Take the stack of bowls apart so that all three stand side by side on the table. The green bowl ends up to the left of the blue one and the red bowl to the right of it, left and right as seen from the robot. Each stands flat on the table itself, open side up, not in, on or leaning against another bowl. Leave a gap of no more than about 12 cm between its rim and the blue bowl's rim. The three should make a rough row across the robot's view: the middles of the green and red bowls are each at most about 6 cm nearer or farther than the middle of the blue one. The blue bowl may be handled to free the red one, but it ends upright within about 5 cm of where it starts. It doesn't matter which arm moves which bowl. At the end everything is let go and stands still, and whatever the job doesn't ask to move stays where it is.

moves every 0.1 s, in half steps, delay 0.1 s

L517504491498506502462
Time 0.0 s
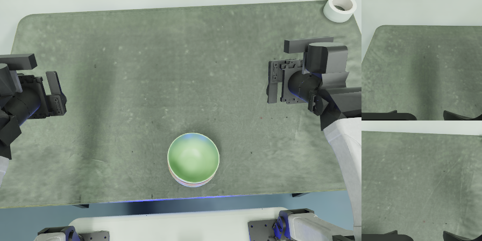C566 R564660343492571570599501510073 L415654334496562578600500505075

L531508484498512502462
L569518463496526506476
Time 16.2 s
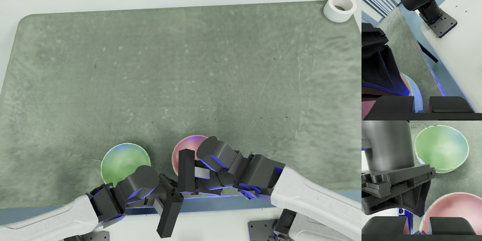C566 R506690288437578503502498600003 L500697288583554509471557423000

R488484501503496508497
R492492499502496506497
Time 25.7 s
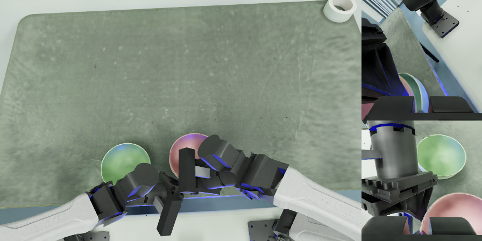C566 R505686288435576502501498600002 L500694288584553510472559424000

R575446511506524498497 L431436479
R617466515506536494497 L431446479493500508500
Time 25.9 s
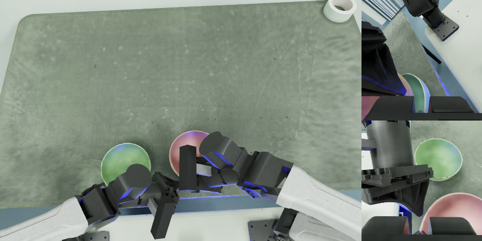C566 R508682289434575506504496600002 L496688288585551511474561425000

R639484514505544492497 L443458480493502510500
R645508515503546490497 L469484484491502509500
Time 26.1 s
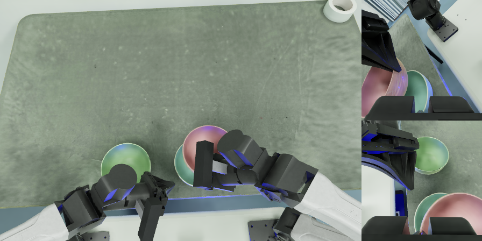C566 R518677292434573517517492598002 L491682287586550512474561425000

R650532511499544486497 L481502489491502509500
R638562504495538484497 L491508491491502509500
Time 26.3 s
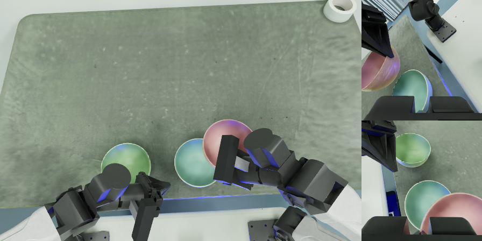C566 R530677295438573528531490594002 L489682285585552510473559424000

R622580501495532486497 L494502498496500506500
R585598492495516490497 L498496500
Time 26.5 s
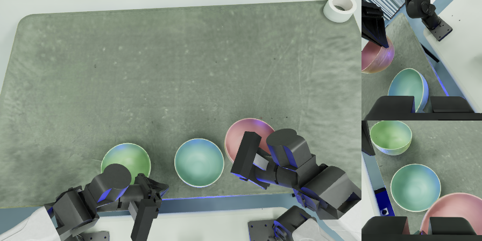C566 R541682297446575537544488589002 L489683285584554509471558424000

R553604490496506496497 L500492502
R521594491 L502490504
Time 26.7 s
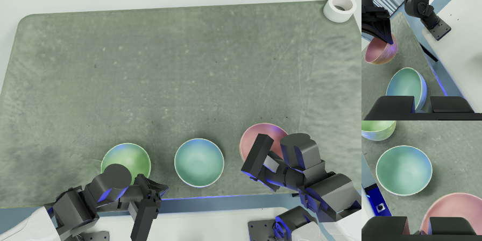C566 R549690295451578538549488586002 L488683285583554509471557423000

R502580498502494504497 L504492504
R491554509508494507497 L502498502
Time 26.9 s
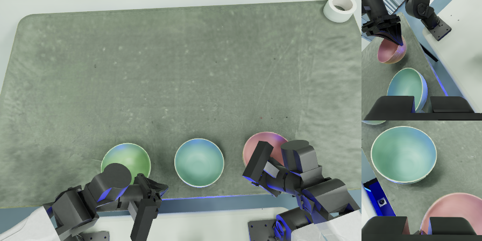C566 R550698293452580535548491587002 L489682285584554509472558424000

R487538515509494509497
R487520515509496509497
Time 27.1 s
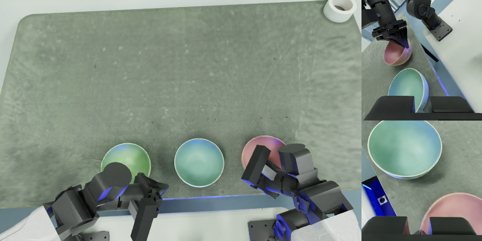C566 R550702293452580535547490588003 L489682285584554509471558423000

R489510513510496507497
R489506507506498506524
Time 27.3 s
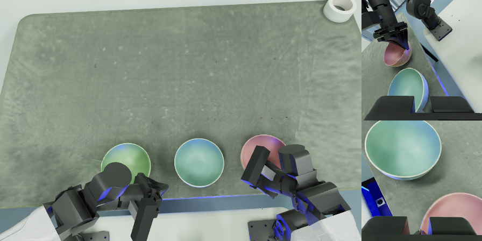C566 R550703295451579537547489587003 L489682285584554509471558423000

R492506505504498506523
R492506503502498506520
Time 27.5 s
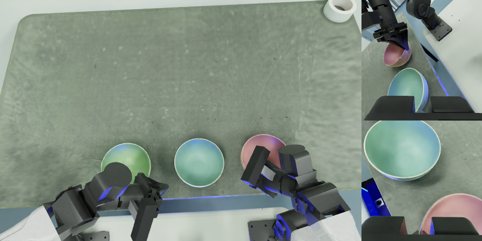C566 R550702295450578538547487587027 L489682285584554509471557423000

R492508499
R494508496
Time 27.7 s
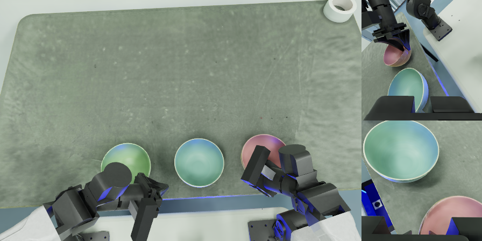C566 R549703296449577539547487587027 L489682285584554509471557423000

R496506496
R502488494
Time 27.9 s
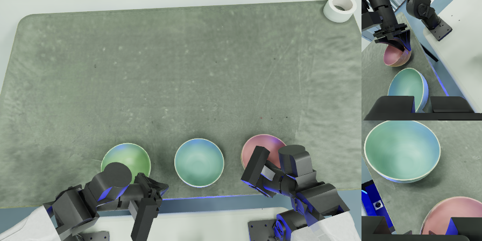C566 R549703295448577538547488588027 L489682285584554509471557423000

R509472493
R517440485
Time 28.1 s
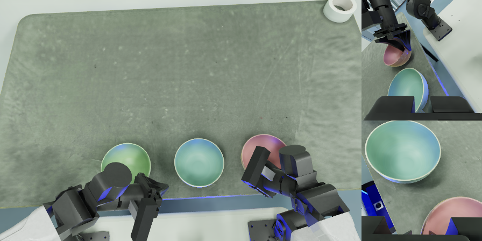C566 R549703295448576538547488587027 L489682285584554509471557423000

R524410478
R522412476
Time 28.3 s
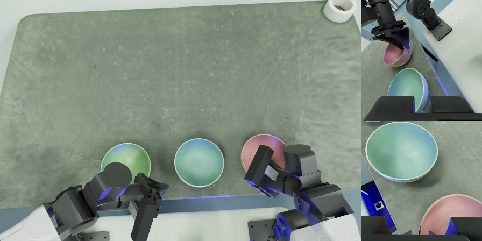C566 R551696296448575541549487586027 L489682285584554509471557423000

R518434469496494498500
R509474465490492497500
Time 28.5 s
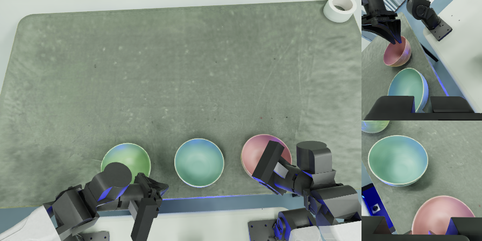C566 R553689296448574544549484586027 L489682285584554509471557423000

R504492468488494497500
R502498476490496497500
